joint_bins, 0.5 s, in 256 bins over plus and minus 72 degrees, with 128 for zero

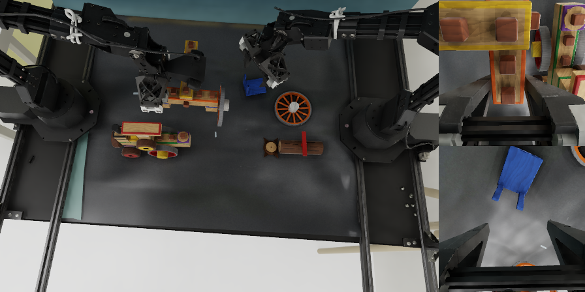R joints -16 3 20 0 59 124, 103 -95 127, 3 15 -99, -77 -63 -12, 65. L joints -1 -7 22 1 73 0, 1 146 171, 0 -2 -100, -100 0 0, 31. Camera -307 -14 811, 27 1 -96, 7 -100 1

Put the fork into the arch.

125 141 124 129 130 159 255 128 128 128 128 128 128 0
